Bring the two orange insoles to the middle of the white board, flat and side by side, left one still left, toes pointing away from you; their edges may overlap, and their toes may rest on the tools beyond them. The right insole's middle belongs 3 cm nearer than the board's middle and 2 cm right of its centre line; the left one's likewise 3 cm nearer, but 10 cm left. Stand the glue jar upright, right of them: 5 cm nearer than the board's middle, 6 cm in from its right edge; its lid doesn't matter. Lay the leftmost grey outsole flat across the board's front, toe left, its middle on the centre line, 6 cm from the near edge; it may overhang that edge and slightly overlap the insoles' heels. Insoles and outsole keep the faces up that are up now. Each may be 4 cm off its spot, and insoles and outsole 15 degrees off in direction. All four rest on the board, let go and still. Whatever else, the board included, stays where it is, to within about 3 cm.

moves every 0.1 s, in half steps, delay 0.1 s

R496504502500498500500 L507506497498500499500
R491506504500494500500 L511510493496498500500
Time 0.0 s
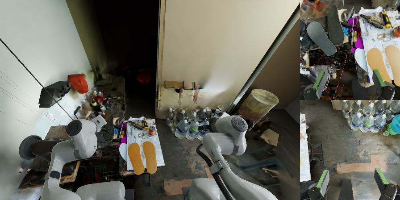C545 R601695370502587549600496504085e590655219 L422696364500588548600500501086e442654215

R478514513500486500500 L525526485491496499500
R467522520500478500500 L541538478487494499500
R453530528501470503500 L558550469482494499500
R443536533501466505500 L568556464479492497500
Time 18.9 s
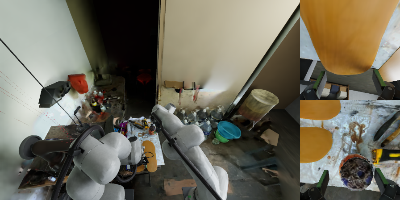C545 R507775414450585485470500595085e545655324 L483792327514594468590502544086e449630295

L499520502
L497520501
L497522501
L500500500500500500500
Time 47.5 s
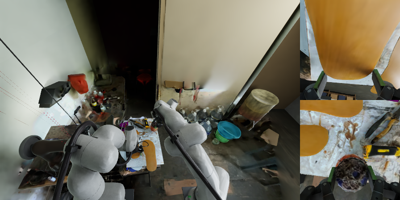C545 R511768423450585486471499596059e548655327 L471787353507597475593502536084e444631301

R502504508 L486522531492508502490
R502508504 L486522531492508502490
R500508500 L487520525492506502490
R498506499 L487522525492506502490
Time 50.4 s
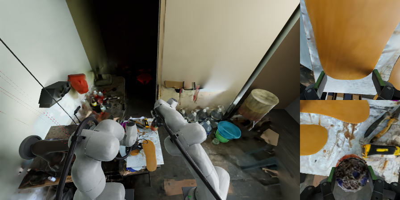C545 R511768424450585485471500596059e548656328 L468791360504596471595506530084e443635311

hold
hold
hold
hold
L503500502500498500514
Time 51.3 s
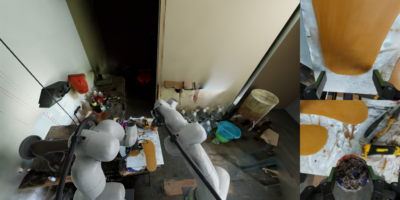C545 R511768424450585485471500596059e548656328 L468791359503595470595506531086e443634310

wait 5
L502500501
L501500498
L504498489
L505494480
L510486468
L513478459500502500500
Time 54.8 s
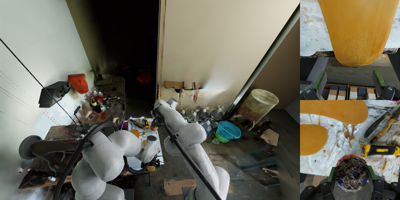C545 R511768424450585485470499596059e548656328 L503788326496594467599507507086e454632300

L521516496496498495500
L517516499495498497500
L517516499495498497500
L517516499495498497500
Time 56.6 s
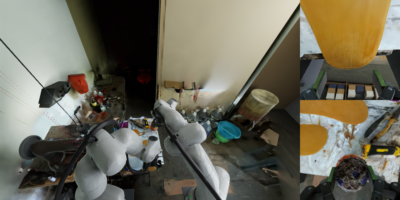C545 R511768424450585485470499596059e548656328 L506791326498593465600505508086e455634305

L494496499
L493498496
L491500495
L492500493
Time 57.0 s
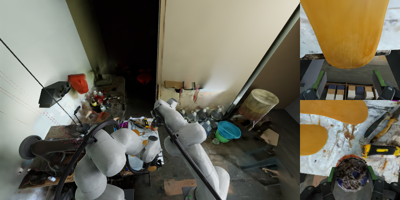C545 R511768424450585485470499596059e548656328 L506790326498594465600505508086e455634304

L496500495
hold
hold
hold
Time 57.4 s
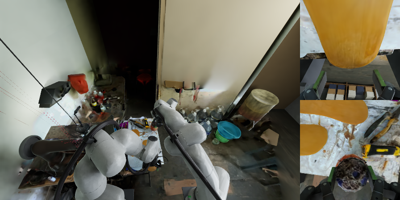C545 R511768424450585485470499596059e548656328 L505790326497594465600506508086e455634304

L501506498
L504510498
L508522495
L511532493
L511530493
L515536495
L517542494
L516540500
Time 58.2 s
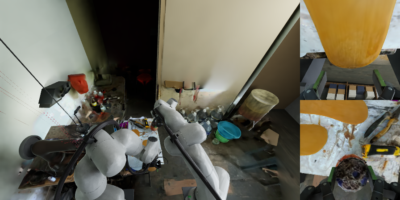C545 R511768424450585485470499596059e548656328 L505791325497594465600506508086e455634304

L513536505
L513532513
L512528519
L515526521
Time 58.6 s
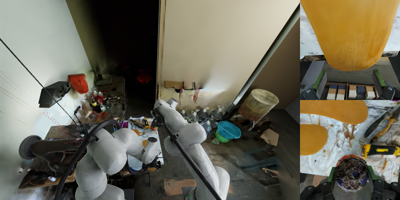C545 R511768424450585485470499596059e548656328 L504793325497594465600506507086e456634306

L517524522
L518524520
L519524516
L519526511
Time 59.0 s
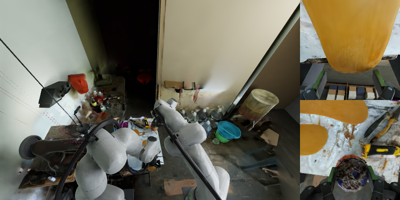C545 R511768424450585485470499596059e548656328 L504793327497594466600506508086e455635306

L520526510
L518526509
L518526506
L513524498
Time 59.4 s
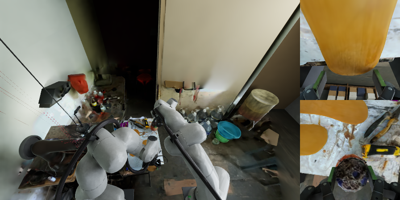C545 R511768424450585485470499596059e548656328 L505793329497594466600505507086e456635307

L507518492
L502510492
L500502496
L498496499
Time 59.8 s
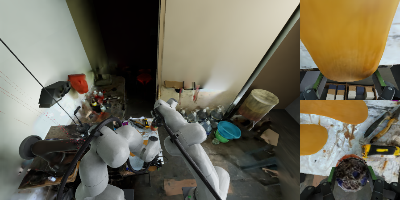C545 R511768424450585485470499596059e548656328 L507797328498593464600505508086e457638312

L497492501
L496492502
L495492501
L495492501
L495492501
L495492501
L495492501
L494494499
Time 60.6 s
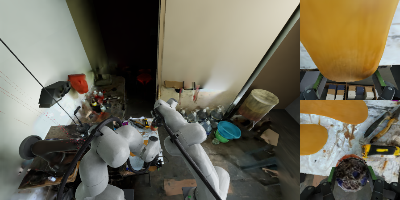C545 R511768424450585485470499596059e548656328 L507796328498594465600505508086e457638312

L495496497
L492498493
L493500491
L495500492
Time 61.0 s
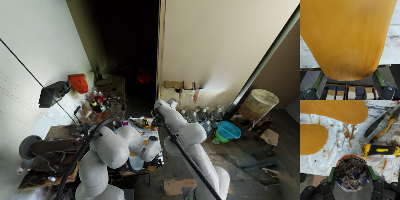C545 R511768424450585485470499596059e548656328 L507796329498594465600505508086e457637311

L498500496
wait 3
L503498502
L504496505
L503496511
L504494516
L503496518
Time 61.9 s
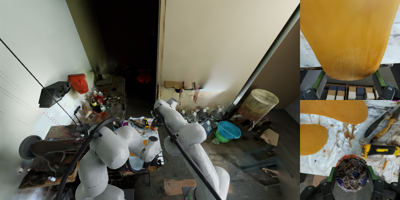C545 R511768424450585485470499596059e548656328 L506796328497594466600506508086e457637311

L502496520
L503498518
L502500515
L502500513
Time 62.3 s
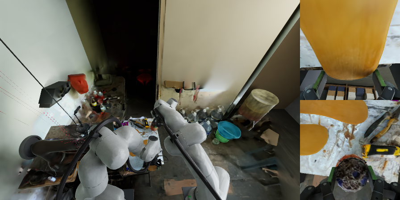C545 R511768424450585485470499596059e548656328 L506795329498594466600505508086e456637310

L502500513
L503500511
L503502511
L502502508
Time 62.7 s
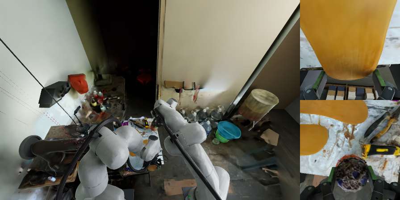C545 R511768424450585485470499596059e548656328 L506795330497594466600506508086e456637310

L502504504
L503506499
L501506498
L501506498
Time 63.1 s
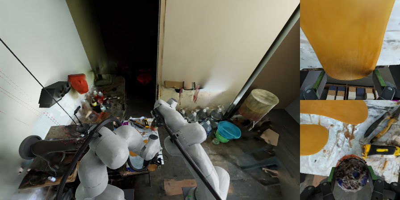C545 R511768424450585485470499596059e548656328 L506794331497594466600506508086e456637311

L501506498
L502506497
L502506497
L502506497
L503506499
L504502500
L505500503
L503498502
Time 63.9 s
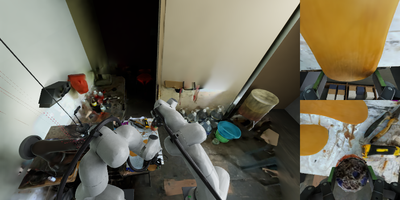C545 R511768424450585485470499596059e548656328 L506795331497593464600506508086e456638312

hold
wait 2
L499500502501502498492
L499500502501502498492
L499500502501502498492
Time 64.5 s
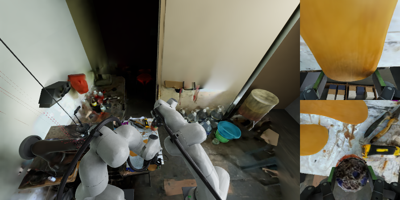C545 R511768424450585485470499596059e548656328 L507795331497593464600506507085e456638312

hold
L499494502
L499488502500500500490
L496480507
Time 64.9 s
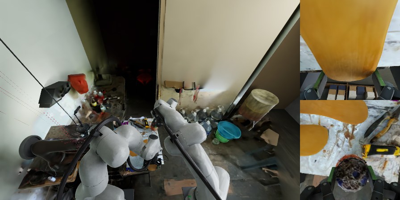C545 R511768424450585485470499596059e548656328 L507795331497593464600505507084e456638312

L492474514
L483470529
L474470540502502501490
L461472558502504501490
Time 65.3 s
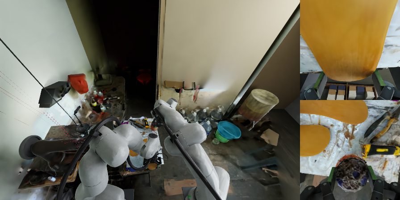C545 R511768424450585485470499596059e548656328 L506794334498593464600504507084e456638312

L453476570501508503490
L446478579501508503490
L447482580501508503490
L464486556501506503490
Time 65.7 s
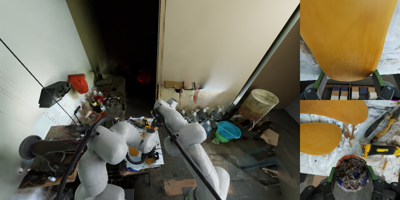C545 R511768424450585485470499596059e548656328 L501792344498594465600504503084e453638314

L470492547
L476496539496506502490
L476500539496506502490
L482502531
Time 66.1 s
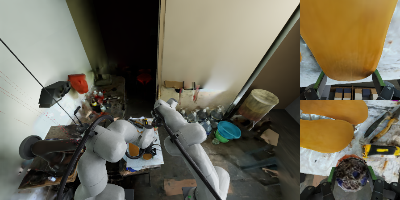C545 R511768424450585485470499596059e548656328 L496791352496594467600504501084e451638315

L484506527
L487506522
L488506521
L488506521
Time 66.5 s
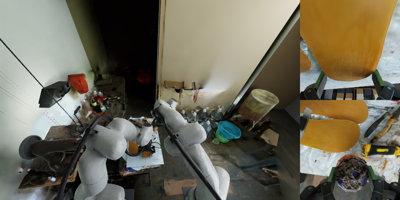C545 R511768424450585485470499596059e548656328 L494792357496594467600504500084e451639317

L487504518496502502490
L489504514
L490504513
L490504513
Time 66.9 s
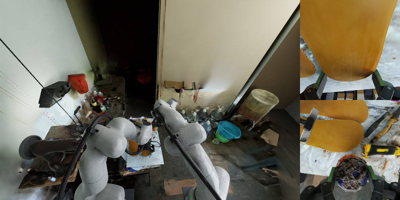C545 R511768424450585485470499596059e548656328 L492792360496594467600504499084e450640319

L490504513
L492502509
L493502503
L495500501
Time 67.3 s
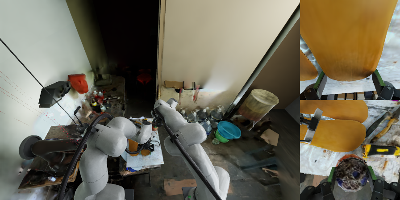C545 R511768424450585485470499596059e548656328 L492793361496594466600504499084e450641320

L496500500
hold
hold
hold
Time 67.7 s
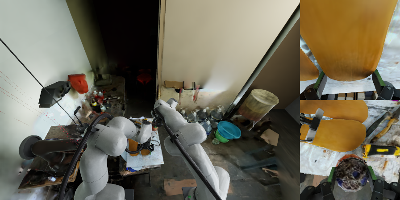C545 R511768424450585485470499596059e548656328 L491793361495594465600505499084e450641320

hold
hold
hold
hold
